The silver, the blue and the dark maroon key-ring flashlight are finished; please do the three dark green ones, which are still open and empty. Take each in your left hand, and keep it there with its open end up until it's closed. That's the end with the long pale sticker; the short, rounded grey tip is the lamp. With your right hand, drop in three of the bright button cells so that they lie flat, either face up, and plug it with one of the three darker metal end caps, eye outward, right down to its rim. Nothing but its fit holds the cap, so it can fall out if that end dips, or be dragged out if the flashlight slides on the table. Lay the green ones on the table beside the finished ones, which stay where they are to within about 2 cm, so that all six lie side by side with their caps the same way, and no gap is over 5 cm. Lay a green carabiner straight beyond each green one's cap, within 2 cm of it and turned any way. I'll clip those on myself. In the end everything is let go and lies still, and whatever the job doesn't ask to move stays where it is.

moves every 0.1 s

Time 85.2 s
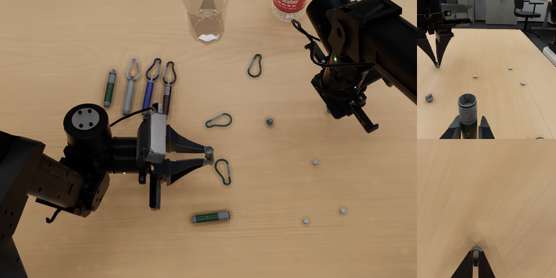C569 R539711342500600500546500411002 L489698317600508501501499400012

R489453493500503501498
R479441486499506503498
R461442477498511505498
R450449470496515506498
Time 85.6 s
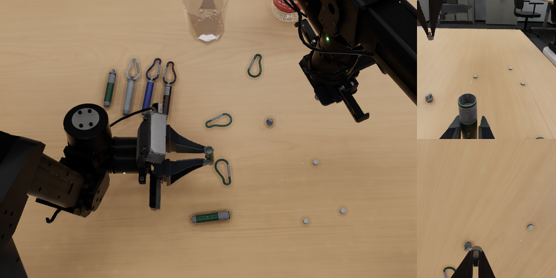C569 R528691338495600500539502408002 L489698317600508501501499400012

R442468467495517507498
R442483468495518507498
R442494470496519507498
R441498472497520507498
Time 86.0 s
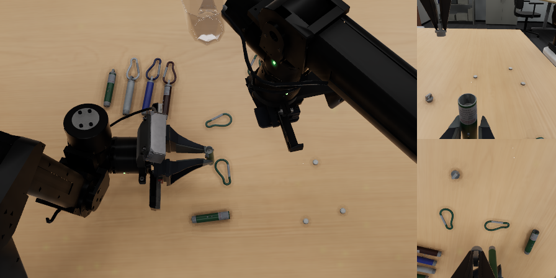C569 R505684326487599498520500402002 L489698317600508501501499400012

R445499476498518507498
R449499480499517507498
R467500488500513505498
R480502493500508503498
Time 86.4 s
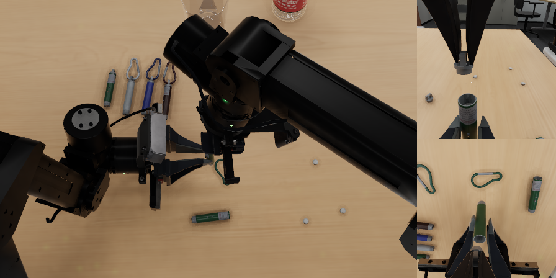C569 R489684318480598500504500400002 L489698317600508501501499400012

R493502498500505501498
R498502499
hold
hold
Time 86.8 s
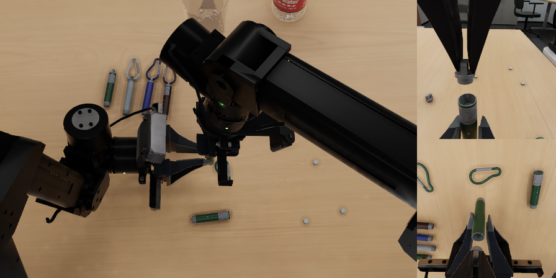C569 R488685318479598500501500400002 L489698317600508501501499400012

hold
hold
R499502500
R499505500
R499507500
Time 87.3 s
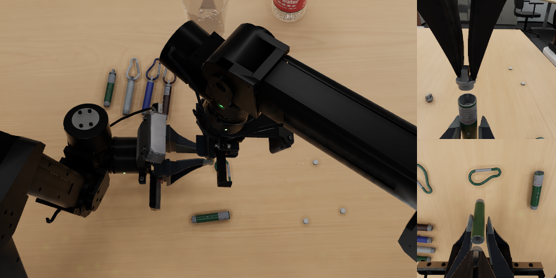C569 R488686318479598500501500400002 L489698317600508501501499400012

R499509500
R498507501
R498505501
R499503500
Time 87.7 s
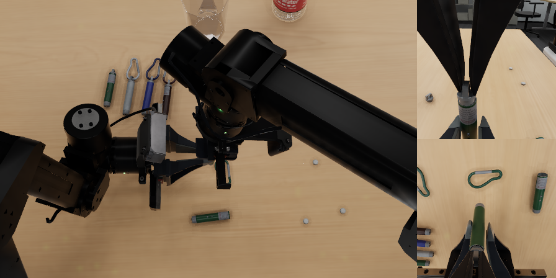C569 R488689318479598500501500400002 L489698317600509501501499400012

R499502500
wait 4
R500501500
R501501500
R502501500
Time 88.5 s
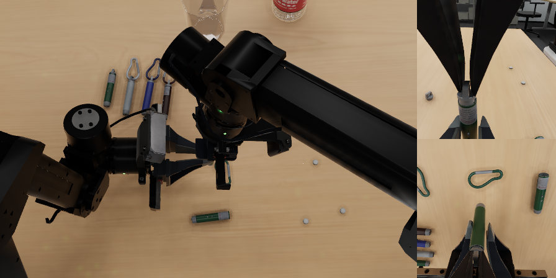C569 R488689318479598501501501400003 L489699317600509501501499400012

R503501500
R504501500
R505501499
R504501500
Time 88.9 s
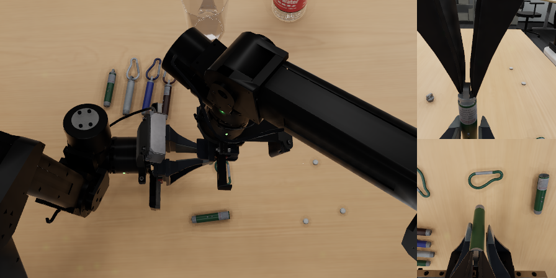C569 R488689318478598501500501400003 L489698317600508501501500400012

R504501500
R504501499
R503501500
R502501500
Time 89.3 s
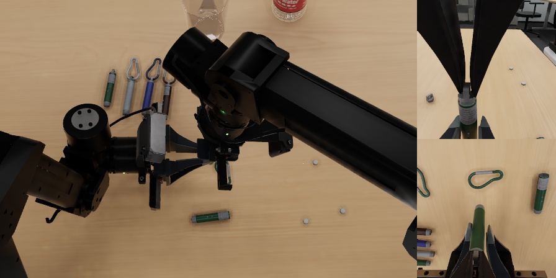C569 R488689318478598501500501400003 L489698317600508501501500400012

R500502499499500498498
R500502499499500495498
R500502500500500493498
R500502500500500493498
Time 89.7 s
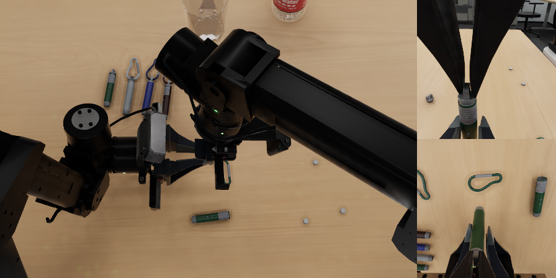C569 R488689318484599500501500400003 L489698317600508501501500400012

R500502500500500495498
hold
hold
hold
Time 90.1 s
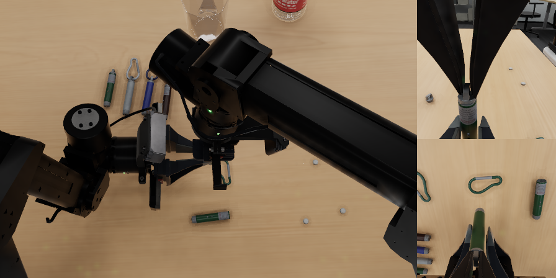C569 R488689318486599500501501400003 L489698317600508501501499400012

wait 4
R500500500500500500518
R500501500500500499518
R500500500500500500513
R499498499
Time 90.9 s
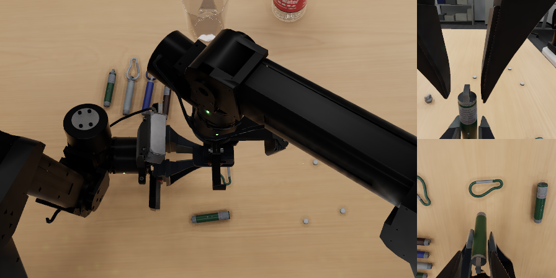C569 R488691318488599500501501400020 L489698317600508500500500400012

R499497499
R499497499
R499497499
R499498500
hold
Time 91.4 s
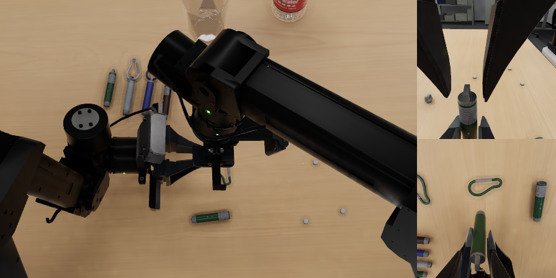C569 R488690318487599500501500400020 L489698317600508500500500400012

R500493500
R502487500
R503484499
R504485499
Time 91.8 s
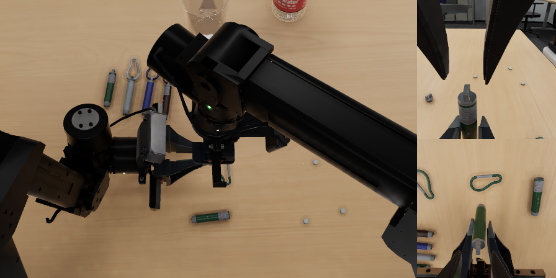C569 R488686318487599501501501400020 L489698317600508501501499400012

R503490499
R502496499
hold
hold
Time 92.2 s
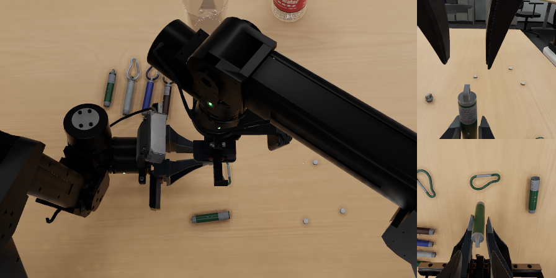C569 R489684318487599501501501400020 L489698317600508501501499400012

hold
hold
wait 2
R508501498499500499500 L501500500
R515501495 L501500501
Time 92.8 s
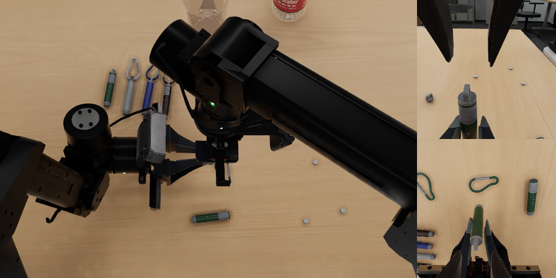C569 R491684317488599499500500400020 L489698317600508501501500400012

R532501488500500497500 L499501502499500502490
R545500483501500497500 L497501502
R554501480501500496500 L487501509500500512490
R557503481502499496500 L478502517501500520490
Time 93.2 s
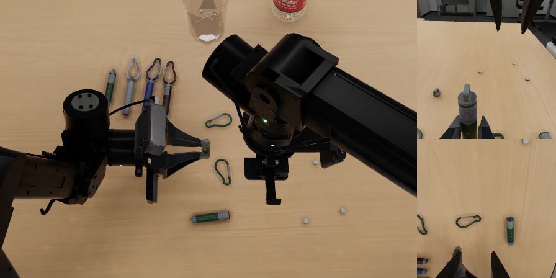C569 R509684310492600499499498400020 L486697321599517502502500400012

R558518480502499496500 L466506522500497531490
R558530480501499495500 L458514521497495538490
R554545482501499495500 L454512522494484540490
R551553484502498496500 L453509523492474540490
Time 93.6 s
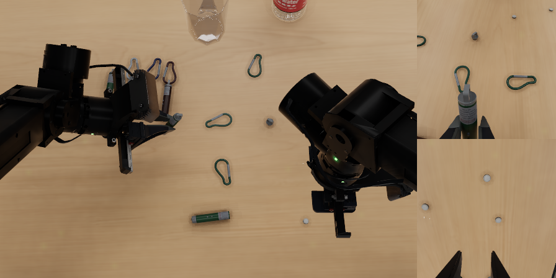C569 R532697301498600498498498400020 L471699332579560514517500401012

R536550490503498498500 L453506528488463538490
R522543497503498499500 L453504531484455536490
R508533502503498500500 L452504529478452533490
R502526504 L452504528474450530490
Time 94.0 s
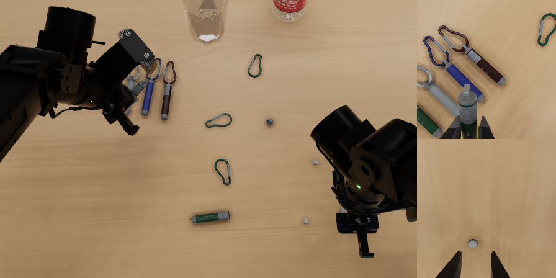C569 R540712298499600499500499400020 L454699345531591528565500424012

R500517504 L451507524468450526490
R501512502 L451507520465450521490
R501507501 L456516514470457514490
R502504501 L463524508477463508490
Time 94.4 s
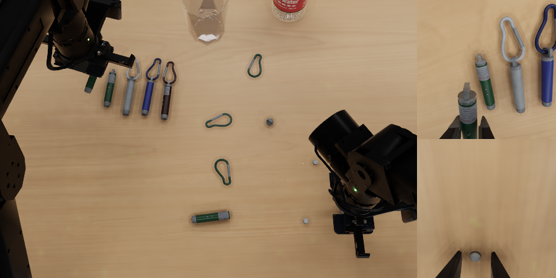C569 R540716299499600500500500400020 L437703356501600500596499473012

R502503500 L479523502486477504490
R502503500 L491519499494488502490
R502502500 L498509497498496501490
R502502500 L500504498
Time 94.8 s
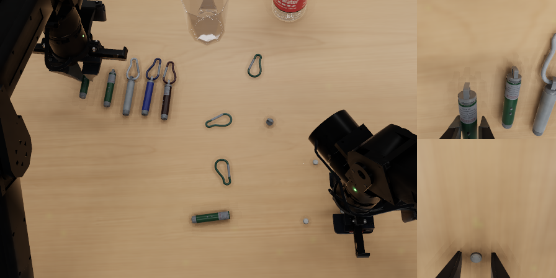C569 R540716299499600500500500400020 L433709356499600492599500488012

R502502500 L500501498
L499500498
L499501497
L500501498
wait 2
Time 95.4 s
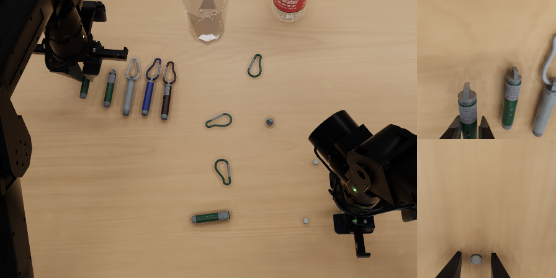C569 R540716299499600500501500400020 L433709356499600492599500489012

hold
hold
hold
R500501500500500499479 L500502500
R500500500500500499479 L499503500
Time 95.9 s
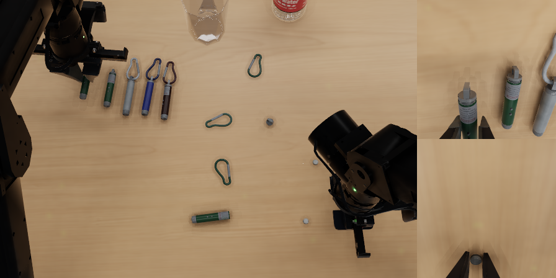C569 R540716299500600500501500400008 L433710356499600491599500489012

R500500500500500500492 L499508500
R500501500500500500493 L500512501
R500495500500500500493 L500514501
R500490500 L500513502
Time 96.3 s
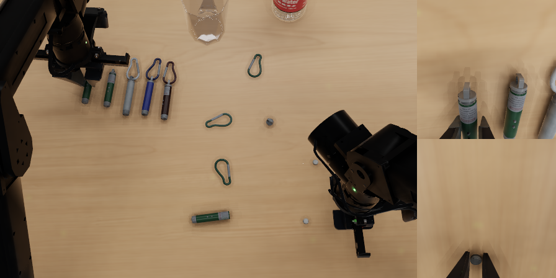C569 R541716299500600500501500400007 L433714355499600491599500489012

R500476499 L500510502
R499464499 L500507501
R499468498 L500504501
R500477496 L500502501
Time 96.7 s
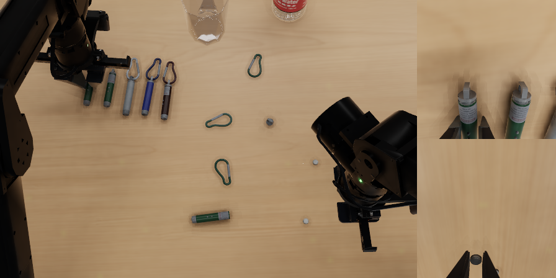C569 R541706300500600501501501400007 L433716355499600491599500489012

R500488496 L500502501
R499493498 L500502501
R499496498 L500502501
R498496499 L500502501
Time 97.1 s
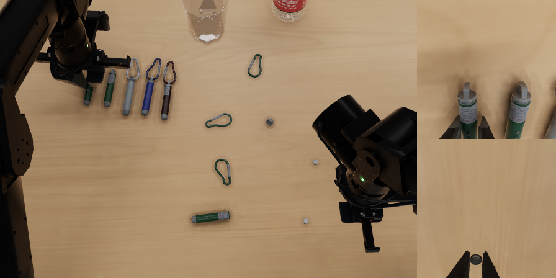C569 R541704299501600500501500400007 L433716355499600491599500489012

R498496499
R498496499
R498497499
R499498500
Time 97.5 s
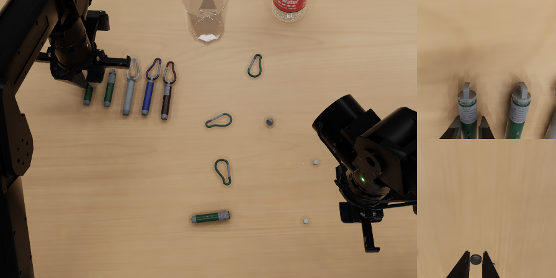C569 R541704299500600500501500400007 L433716355499600491599500489012

hold
hold
hold
hold
L500501500500500500515
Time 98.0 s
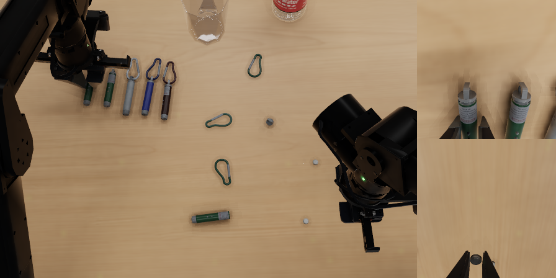C569 R541703299500600500501500400007 L433716356499600491599500489013

L500501500500500500515
L500501500500500500511
L502499499
L502499500
L502500500
L502500499
L502499499
L502498499
L502485499
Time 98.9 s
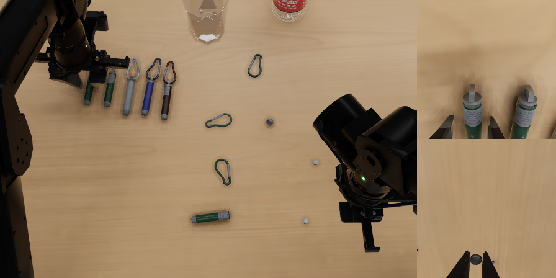C569 R541703299500600500501500400007 L433716356499600491599500489025

L502471499
L504467492499503500500
L507471485499507501500
L520481470500517501500
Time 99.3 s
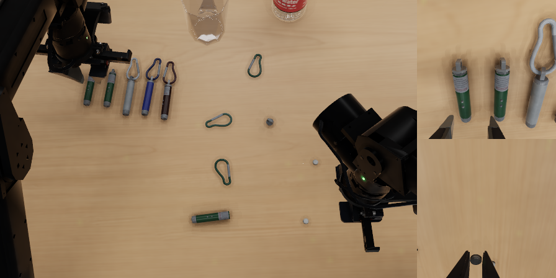C569 R541703299500600500501500400007 L437708353499600491598499483025

L532489457500526501500
L541493452501532501500
L542494452502534501500
L542495452503534501500
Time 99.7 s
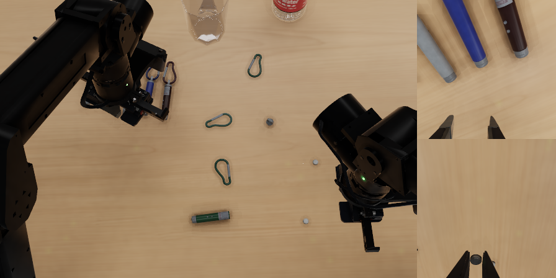C569 R541703299500600500501500400007 L454707333497599490583497445025

L541495452503534501500
L542495451503534501500
L541495451502533501500
L541495452502533501500
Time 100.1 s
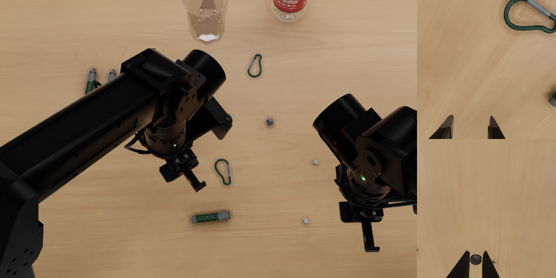C569 R541703299500600500501500400007 L473706314494600494551498414025

L541496452502533501500
L536497458502529501500
L530499464502525500500
L516501480502515500500
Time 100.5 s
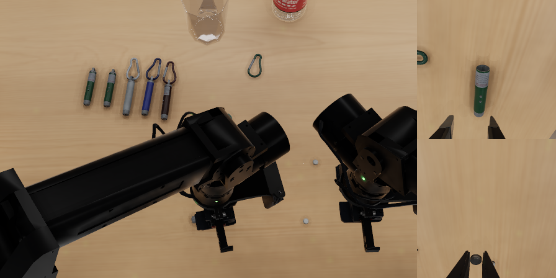C569 R541703299500600500501500400007 L488706297493600497517498401025

L506503493502508501500
L499501501501502502500
L497499502
L497498502
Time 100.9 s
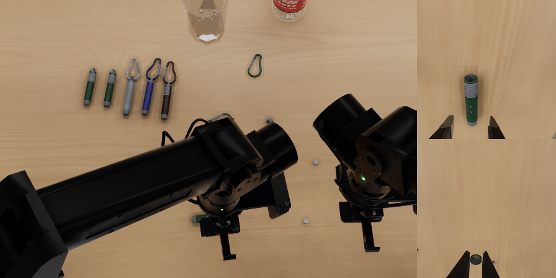C569 R541703299500600500501500400007 L489708296492600497513498401025

L497497502
L497497502
L497497502
L498497502
L499498502
L499498501
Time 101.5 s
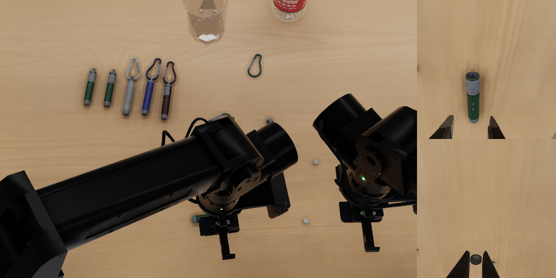C569 R541703299500600500501500400007 L488707296491600498513499401025

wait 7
L500504500501501500500
L499508501501502499500
L499517501
L501524501
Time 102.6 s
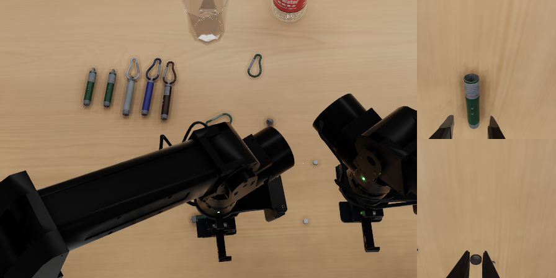C569 R541703299500600500501500400007 L488711296492600499511500401025

L502521501
L501517501
L501509501
L500506500
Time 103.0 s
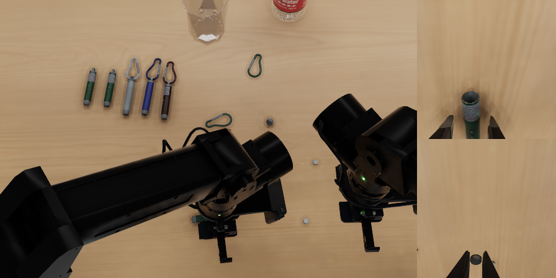C569 R541703299500600500501500400007 L488715297492600500511500401025

L499504499
L499504499
L499504499
L500503500
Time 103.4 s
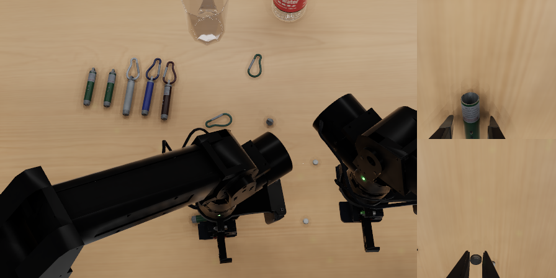C569 R541703299500600500501500400007 L488715297492600499511500401025

L500503500
hold
hold
hold
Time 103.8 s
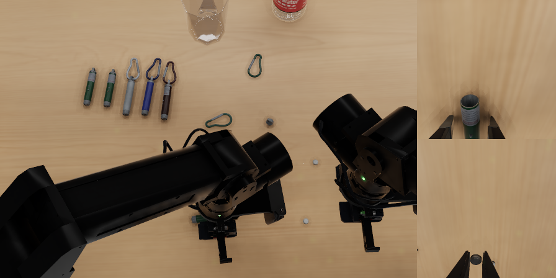C569 R541703299500600500501500400007 L488716297492600499511500401025

R499500499 L500500500500500501475
L500500499500500500475
L500500500500500500488
L500500500500500500488
L500495500500500500488
L500491500
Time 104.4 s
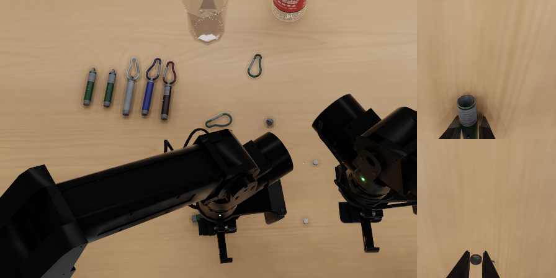C569 R540703299500600500501500400007 L488716297492600499511500401013

L499473500
L499457500
R500499500 L499459506501501489490
R500498500 L498470510501501480490
